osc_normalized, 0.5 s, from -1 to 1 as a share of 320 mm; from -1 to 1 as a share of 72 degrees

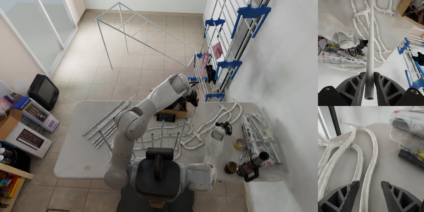R 518 -553 75, 62 -56 -55, -67 -74 0, 36. L 437 -214 524, 22 -54 -81, 93 38 0, 12. Camera -193 -2 1379, 56 2 -83, 6 -100 1

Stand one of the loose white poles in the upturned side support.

[0.000, 0.000, 0.000, 0.000, 0.000, 0.000, 0.13, 0.023, -0.010, -0.006, 0.000, 0.000, 0.000, 1.00]
